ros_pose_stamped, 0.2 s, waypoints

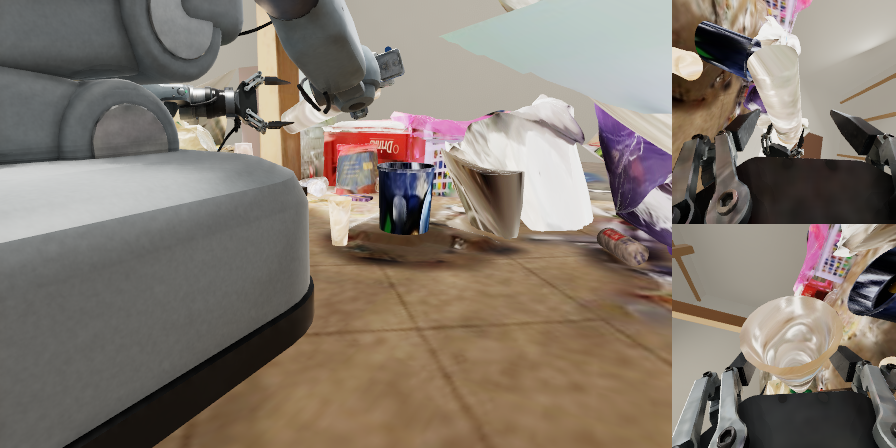R 392 -92 368, 88 48 -2, 13 -28 -95, 84. L 365 51 339, 72 -70 0, 24 25 94, 93. Camera -476 -579 323, 83 50 -25, 52 -85 0
right_pose: {position: {x: 0.3916, y: -0.0920, z: 0.3680}, orientation: {x: -0.665, y: 0.264, z: -0.446, w: 0.538}}
right_gripper: {position: 0.0839}
left_pose: {position: {x: 0.3647, y: 0.0515, z: 0.3394}, orientation: {x: 0.591, y: 0.388, z: 0.155, w: 0.690}}
left_gripper: {position: 0.0928}

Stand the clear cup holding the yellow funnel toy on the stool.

right_pose: {position: {x: 0.3916, y: -0.0920, z: 0.3679}, orientation: {x: -0.666, y: 0.263, z: -0.447, w: 0.537}}
right_gripper: {position: 0.0830}
left_pose: {position: {x: 0.3572, y: 0.0313, z: 0.3346}, orientation: {x: 0.575, y: 0.429, z: 0.129, w: 0.684}}
left_gripper: {position: 0.0873}
